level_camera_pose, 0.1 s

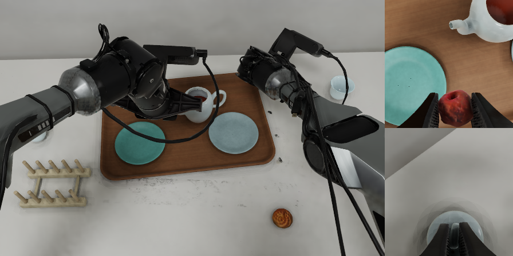R 224 633 590, 49 68 55, 75 0 -66, 8. L -67 536 396, 8 94 34, 99 -4 -12, 24. Camera 672, -1 83 56, 100 2 0
R556658398549568555575500434008 L483634349508594534599496488024

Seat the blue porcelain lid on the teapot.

R557651395538567563585500448001 L490634357507592539599499484019
